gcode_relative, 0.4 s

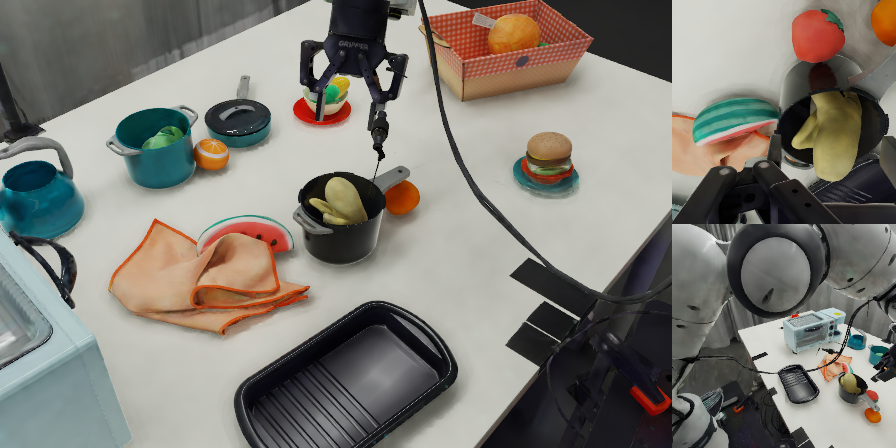R 615 -214 162, -11 40 -91, -95 -31 -2, 69. Camera 200 434 680, 41 -61 -68, -83 -55 0

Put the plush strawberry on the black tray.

G91 G1 X11.4 Y-13.7 Z-22.0 A-4.3 B-1.8 C9.8 S69.9
